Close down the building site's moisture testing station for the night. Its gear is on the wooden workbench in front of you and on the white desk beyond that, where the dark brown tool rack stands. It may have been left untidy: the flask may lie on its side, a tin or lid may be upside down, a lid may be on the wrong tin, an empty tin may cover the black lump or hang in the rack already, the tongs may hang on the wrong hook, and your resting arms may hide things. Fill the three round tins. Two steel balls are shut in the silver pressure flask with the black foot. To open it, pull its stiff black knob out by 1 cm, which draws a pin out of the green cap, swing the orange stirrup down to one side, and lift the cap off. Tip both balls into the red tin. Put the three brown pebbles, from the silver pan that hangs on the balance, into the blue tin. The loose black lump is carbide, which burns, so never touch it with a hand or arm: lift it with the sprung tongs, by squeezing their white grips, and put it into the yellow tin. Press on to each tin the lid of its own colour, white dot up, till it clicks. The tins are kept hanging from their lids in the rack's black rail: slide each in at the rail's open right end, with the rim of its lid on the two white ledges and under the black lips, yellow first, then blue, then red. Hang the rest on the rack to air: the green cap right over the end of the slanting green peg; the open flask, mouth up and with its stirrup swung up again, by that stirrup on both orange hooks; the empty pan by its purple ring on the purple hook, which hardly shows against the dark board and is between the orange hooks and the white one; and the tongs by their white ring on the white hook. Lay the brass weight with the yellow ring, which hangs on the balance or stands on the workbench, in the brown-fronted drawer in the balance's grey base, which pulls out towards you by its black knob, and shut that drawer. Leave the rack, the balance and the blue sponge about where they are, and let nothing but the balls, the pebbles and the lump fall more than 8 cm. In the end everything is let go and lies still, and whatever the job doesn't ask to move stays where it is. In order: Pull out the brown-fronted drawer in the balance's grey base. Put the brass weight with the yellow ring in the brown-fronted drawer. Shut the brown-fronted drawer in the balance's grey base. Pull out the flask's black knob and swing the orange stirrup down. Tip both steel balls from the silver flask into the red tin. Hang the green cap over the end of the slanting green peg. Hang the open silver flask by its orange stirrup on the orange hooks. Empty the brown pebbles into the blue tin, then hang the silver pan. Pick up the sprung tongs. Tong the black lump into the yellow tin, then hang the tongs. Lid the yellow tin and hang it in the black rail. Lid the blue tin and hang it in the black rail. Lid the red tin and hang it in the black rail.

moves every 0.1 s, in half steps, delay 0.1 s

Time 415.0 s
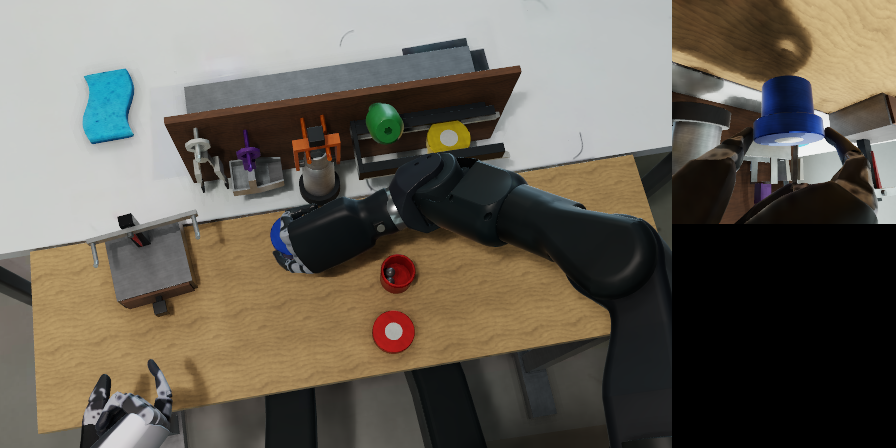C572 R487738323445572542437498422056e569672298 L441714275467534588594505534044e391687177

R495486503
R494486503
R495486503
R494486503
R494484503
R495484505
R495486505
R495486505
R495486505
R495486505
R500472498501504504490
R507460491501506504490
R523432479501510504490
R536408473502516502490
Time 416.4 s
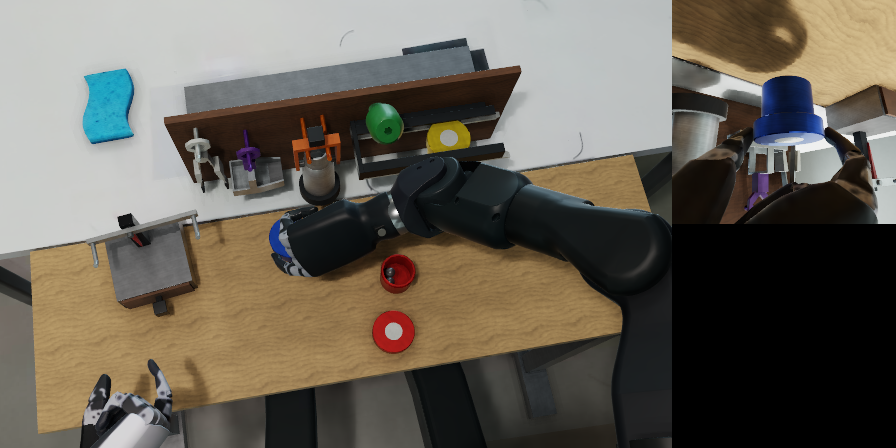C572 R487734321445571544435497424056e573669298 L441714275467534588594505534044e391687177

R547390468502518502490e580400493
R550382470504520503490e579396484
R554384477506520503490
R557392481506522503490
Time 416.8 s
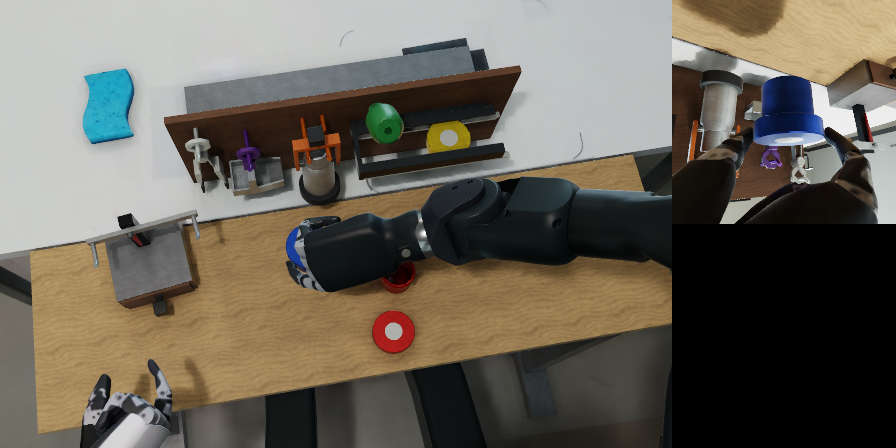C572 R494717313452572550426496433056e586654297 L441714275467534588594505534044e391687177

R568426503506524503490
R574454520506524503490
R569474527502524502490
R568484531502524502490
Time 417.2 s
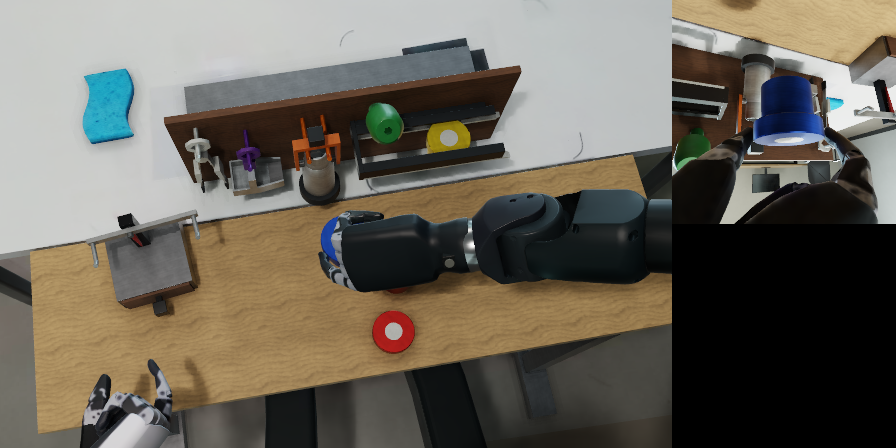C572 R508705313461571558415497447056e600644291 L441714275467534588594505534044e391687177

R570492532502524502490
R576496535500526502490
R553498523500518502490e545512482
R553500523500518500490e545514480
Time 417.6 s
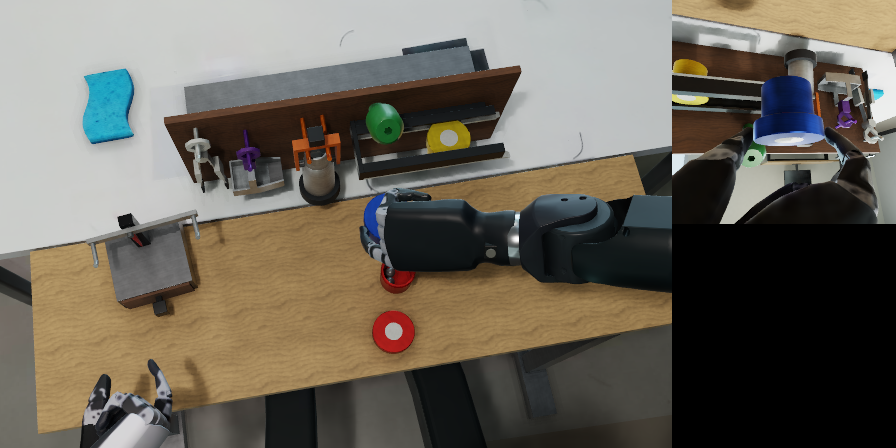C572 R518704318468570564409497458056e608643288 L441714275467534588594505534044e391687177

R563504525500522500490
R577506529500526500490
R554502521500518502490
R554500521500518502490
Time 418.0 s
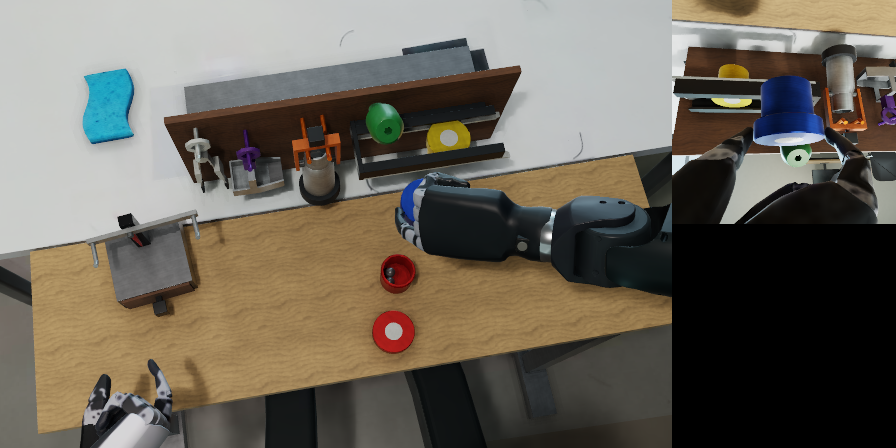C572 R530705323478571568404497472056e617645283 L441714275467534588594505534044e391687177

R561500526500522502490
R574500532500526500490
R554500521500518500490
R552500521500518502490
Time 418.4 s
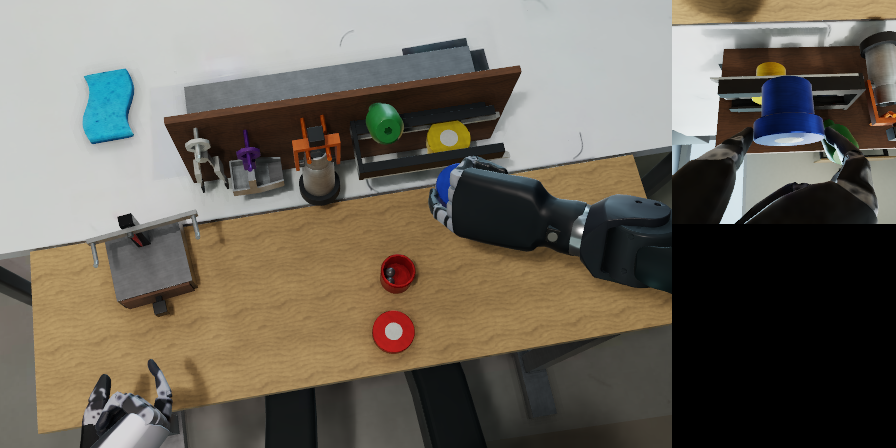C572 R539705328486571570401497483056e622645280 L441714275467534588594505534044e391687177

R561500526502522502490
R574500532502526500490e538514471
R554500521500518500490e529516478
R556508520498516500490
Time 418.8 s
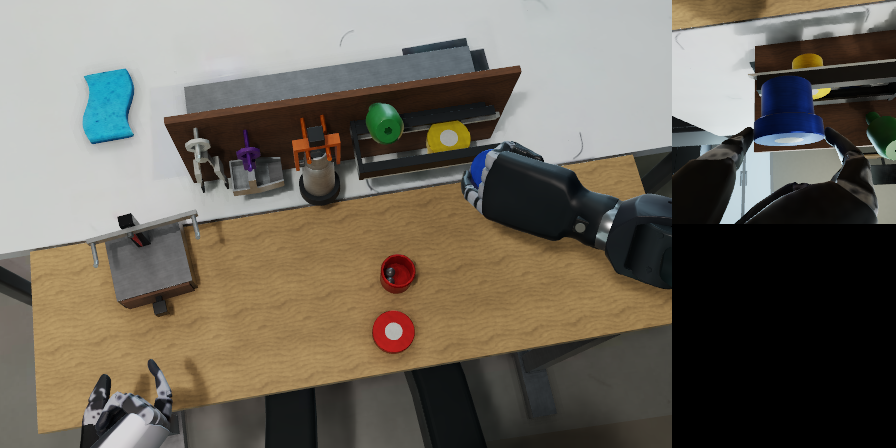C572 R549704332495570571400497496056e627646276 L441714275467534588594505534044e391687177

R565510525498520500490
R575506530500526500490
R552502521500518500490
R541514528500514500490
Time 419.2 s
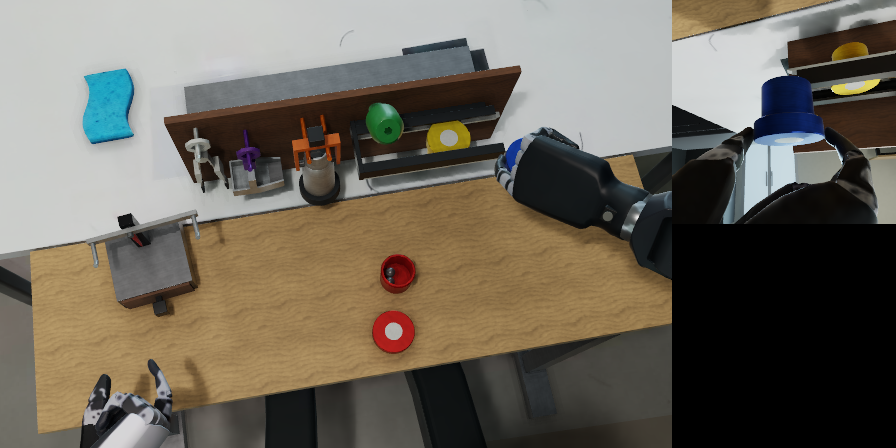C572 R559706337504571571400497509056e631647273 L441714275467534588594505534044e391687177

R543526542500514500490
R537528541500512502490e503530505
R519540541500506502490e494540515
R509558538
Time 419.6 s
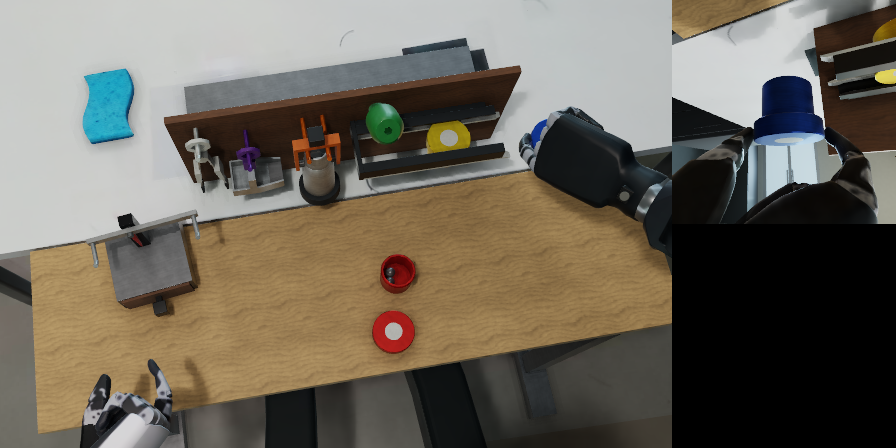C572 R567708345510570571402496518056e631650273 L441714275467534588594505534044e391687177

R503560535
R494546527
R489536521
R484528516
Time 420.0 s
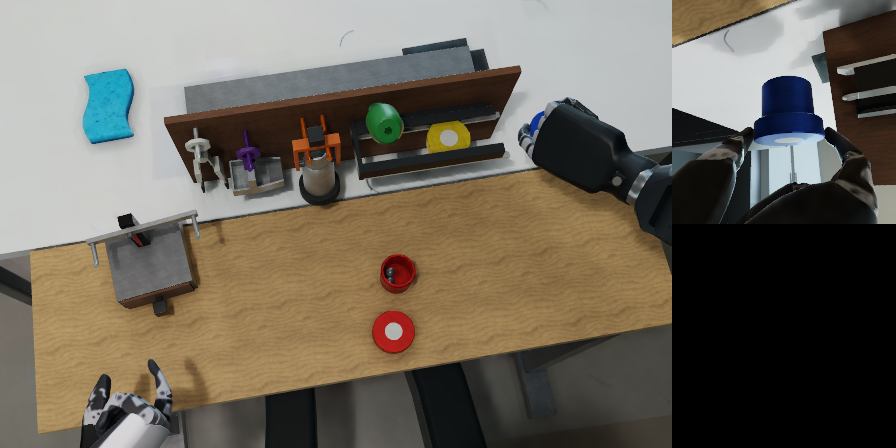C572 R569717352511571570402497519056e628656277 L441714275467534588594505534044e391687177

R484524514
R486520510
R489518509
R489516507
